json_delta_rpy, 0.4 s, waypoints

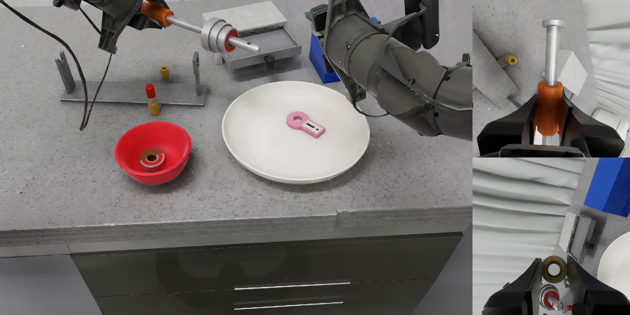R 382 -163 187, 96 20 -21, -15 -28 -95, 29. L 501 70 147, 56 -43 -71, 56 -43 71, 24. Camera -133 -34 480, 69 -1 -72, -4 -100 -2

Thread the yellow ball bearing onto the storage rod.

{"right": {"position": {"x": -34.2, "y": 33.3, "z": -16.9}, "rotation": {"roll": 14.0, "pitch": 0.4, "yaw": -2.9}, "grip": 0.00}, "left": {"position": {"x": 0.0, "y": 0.0, "z": 0.1}, "rotation": {"roll": 0.0, "pitch": -0.1, "yaw": 0.1}, "grip": 0.00}}
